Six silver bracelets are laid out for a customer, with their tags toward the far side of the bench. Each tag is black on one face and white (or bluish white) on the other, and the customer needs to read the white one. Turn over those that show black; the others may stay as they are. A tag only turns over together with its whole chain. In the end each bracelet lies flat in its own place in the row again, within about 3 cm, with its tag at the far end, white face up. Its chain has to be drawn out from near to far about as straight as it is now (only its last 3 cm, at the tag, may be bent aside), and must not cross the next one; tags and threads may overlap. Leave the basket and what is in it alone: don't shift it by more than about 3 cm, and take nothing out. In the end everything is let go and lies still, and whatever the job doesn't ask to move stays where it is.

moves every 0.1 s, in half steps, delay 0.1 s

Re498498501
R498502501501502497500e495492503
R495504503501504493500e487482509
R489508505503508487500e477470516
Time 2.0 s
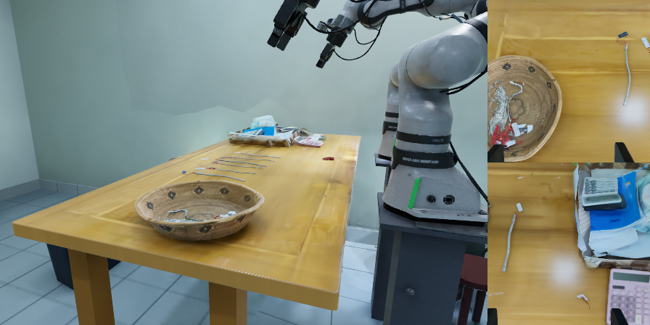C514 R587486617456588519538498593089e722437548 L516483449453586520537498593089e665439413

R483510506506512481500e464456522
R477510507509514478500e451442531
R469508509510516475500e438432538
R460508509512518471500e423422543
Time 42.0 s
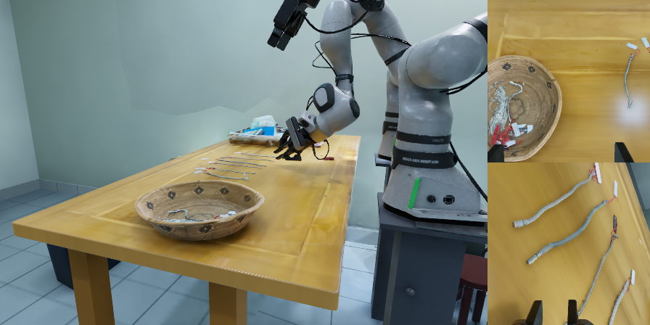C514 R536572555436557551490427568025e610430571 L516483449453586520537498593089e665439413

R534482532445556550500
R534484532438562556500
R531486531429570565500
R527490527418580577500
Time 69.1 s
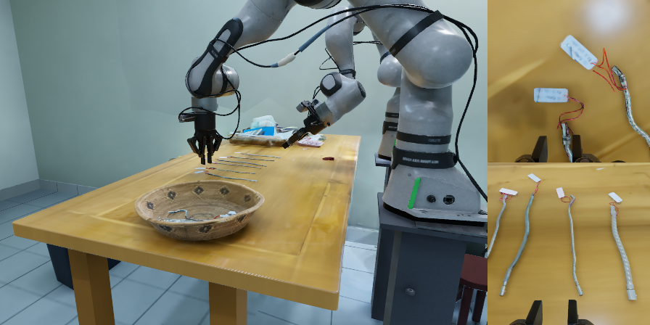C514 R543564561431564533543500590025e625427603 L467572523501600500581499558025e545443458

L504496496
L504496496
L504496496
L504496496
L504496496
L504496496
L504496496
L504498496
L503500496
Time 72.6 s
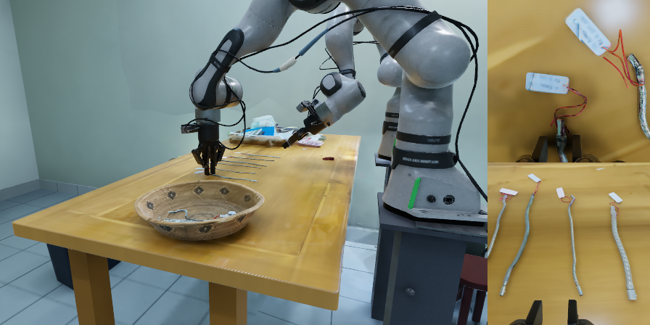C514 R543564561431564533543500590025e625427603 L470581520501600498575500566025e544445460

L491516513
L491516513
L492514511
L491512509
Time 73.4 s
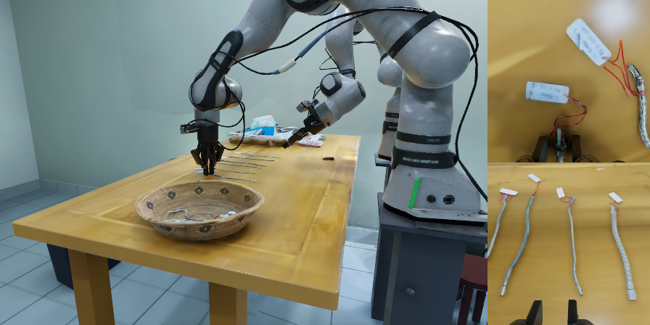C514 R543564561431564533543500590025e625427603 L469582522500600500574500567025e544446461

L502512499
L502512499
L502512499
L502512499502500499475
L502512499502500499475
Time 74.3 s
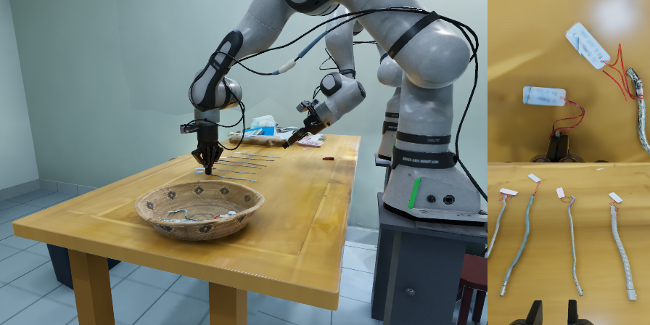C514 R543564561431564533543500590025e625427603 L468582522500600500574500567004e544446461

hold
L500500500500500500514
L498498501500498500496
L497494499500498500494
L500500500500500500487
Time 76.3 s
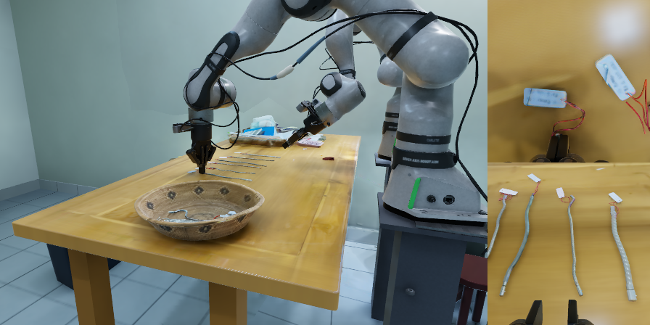C514 R543564561431564533543500590025e625427603 L460581524498600501562501579004e542451463

L479494504500482496496
L486492503499488494496
L494492501497492495514
L497494499498496496510
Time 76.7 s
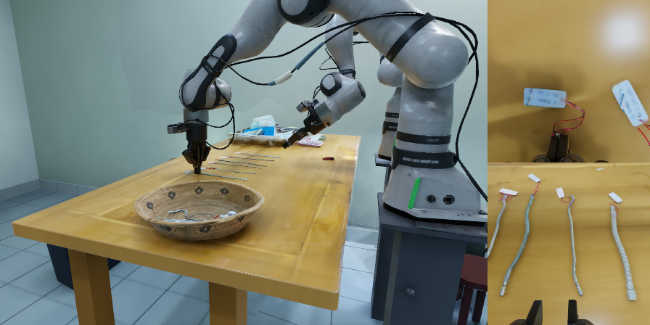C514 R543564561431564533543500590025e625427603 L458582525499600501557500582010e541453464

L501492497498498496519
L502490495498498496510
L504472494498498496508
L504454494
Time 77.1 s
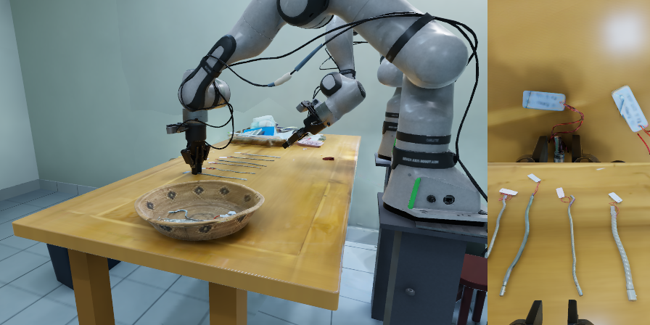C514 R543564561431564533543500590025e625427603 L457582525499600501557500582025e541453464

L509420491498496496500
L513390487498492496500
L533356472497488495500
L553332458497486495500
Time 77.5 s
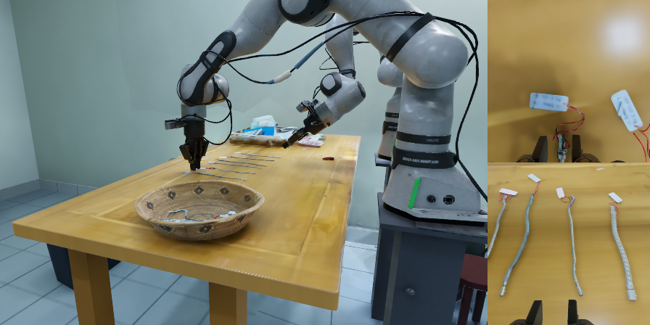C514 R543564561431564533543500590025e625427603 L456574526499600501554500584024e543449463

L579326435497486495500
L603328415497484495500
L618348400497486495500
L623366393497488495500
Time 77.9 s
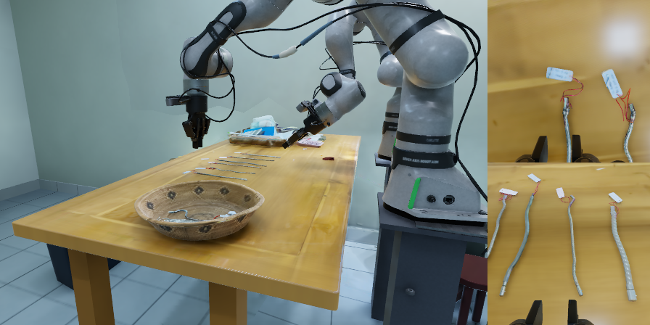C514 R543564561431564533543500590025e625427603 L462552521499600501548500588024e552436458

L614398402498490496500
L603422415498492496500
L579450438498494496500
L558468455
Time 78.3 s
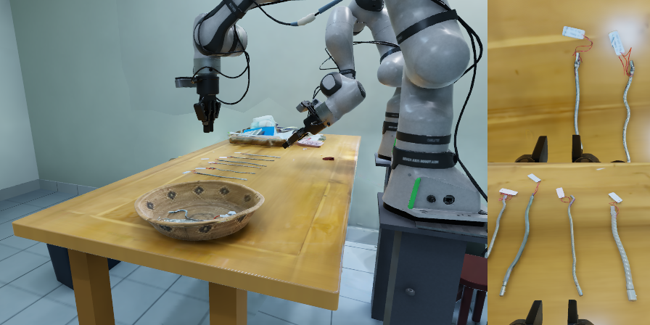C514 R543564561431564533543500590025e625427603 L473540511499600501545500589024e564424451

L541480470
L531486478
L526486480
L522482482
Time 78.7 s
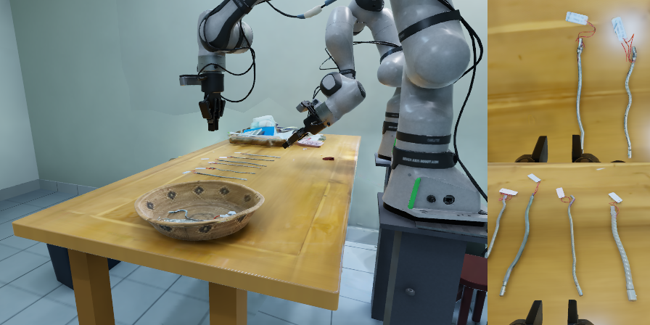C514 R543564561431564533543500590025e625427603 L475540509500600500544500590024e566422450

L519482484
L516482487
L513488494
L509496500
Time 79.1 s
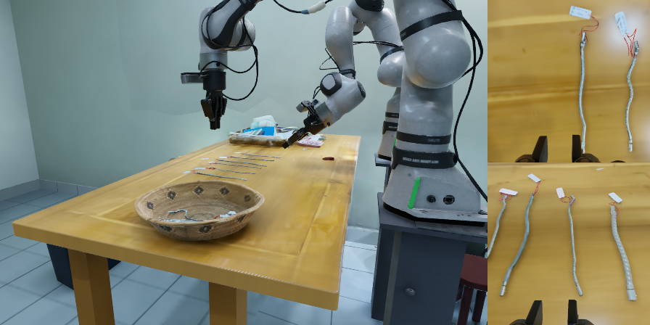C514 R543564561431564533543500590025e625427603 L477537507500600500543500590024e569420448

L504502503
L499504503
L496506502
L495504503
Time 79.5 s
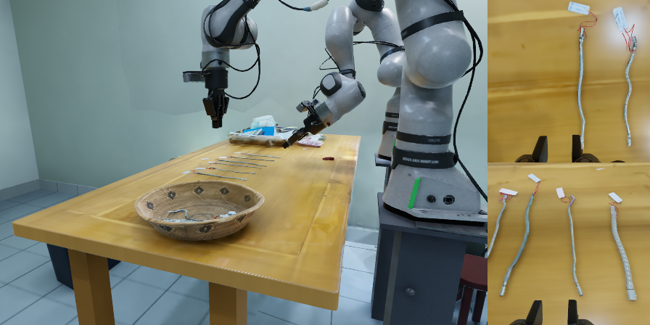C514 R543564561431564533543500590025e625427603 L478537507500600500543500590024e570420448

L495504503
L495504503
L496504504
L496504504
L496504504
L493502504
L493500504
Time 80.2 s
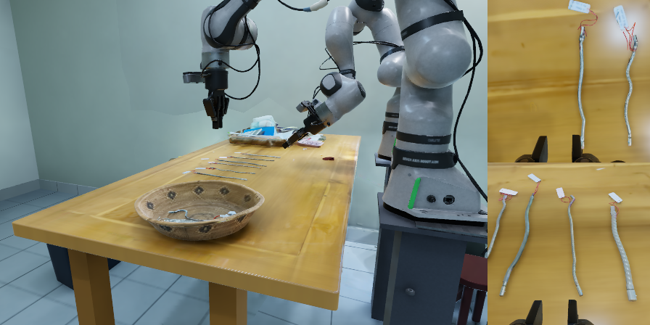C514 R543564561431564533543500590025e625427603 L478538507501600500543500590024e569420448

L495498503
L496498502
hold
hold
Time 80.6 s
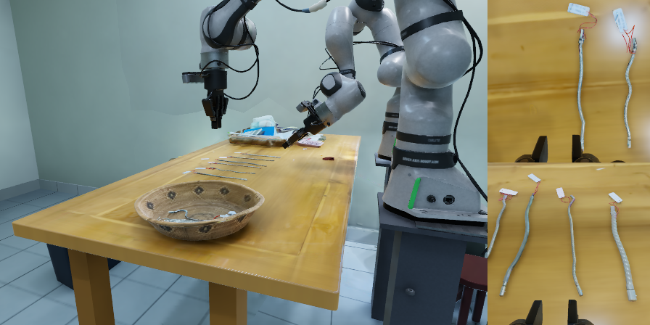C514 R543564561431564533543500590025e625427603 L478537508500600500544499590024e569420448

hold
hold
hold
hold
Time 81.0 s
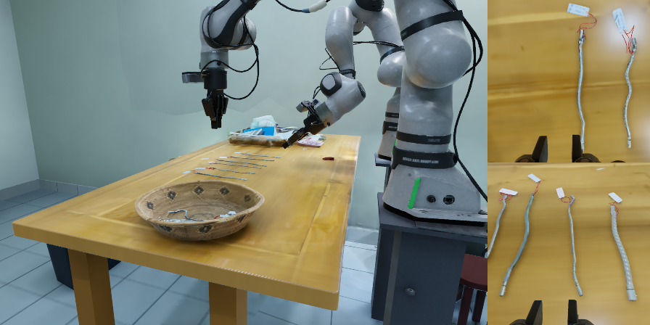C514 R543564561431564533543500590025e625427603 L478537508500600500544500590024e569420448

hold
hold
hold
hold
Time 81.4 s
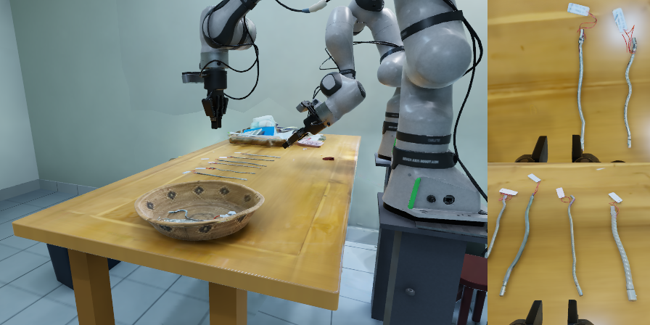C514 R543564561431564533543500590025e625427603 L478537508501600500544500590024e569420448

hold
hold
hold
hold
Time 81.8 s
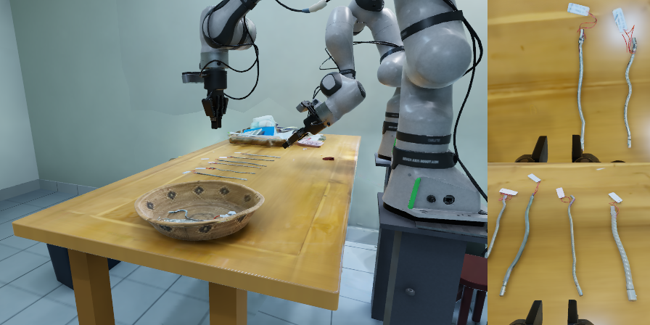C514 R543564561431564533543500590025e625427603 L478537508501600500544500590024e569420448

done
